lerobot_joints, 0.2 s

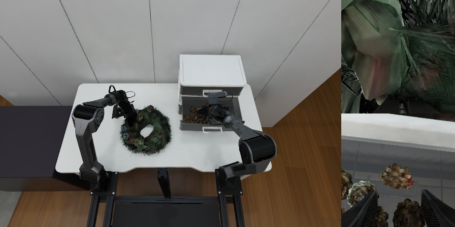R joints 13 83 -40 -37 21 42, 339 -256 157, 58 -4 -81, 6 -99 9, 47. L joints -13 119 -72 -21 57 -100, 317 153 51, -23 -33 -92, 96 9 -27, 2. Camera -184 -22 1040, 49 -2 -87, -2 -100 1
{"right_j1.pos": 13.1, "right_j2.pos": 82.7, "right_j3.pos": -40.2, "right_j4.pos": -37.3, "right_j5.pos": 20.6, "right_j6.pos": 42.4, "right_grip.pos": 47, "left_j1.pos": -13.5, "left_j2.pos": 119.5, "left_j3.pos": -71.8, "left_j4.pos": -20.9, "left_j5.pos": 56.5, "left_j6.pos": -100.2, "left_grip.pos": 2}

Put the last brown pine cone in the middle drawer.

{"right_j1.pos": 15.8, "right_j2.pos": 76.7, "right_j3.pos": -43.1, "right_j4.pos": -28.9, "right_j5.pos": 29.1, "right_j6.pos": 34.4, "right_grip.pos": 48, "left_j1.pos": -13.1, "left_j2.pos": 122.1, "left_j3.pos": -69.6, "left_j4.pos": -19.0, "left_j5.pos": 55.0, "left_j6.pos": -100.1, "left_grip.pos": 3}
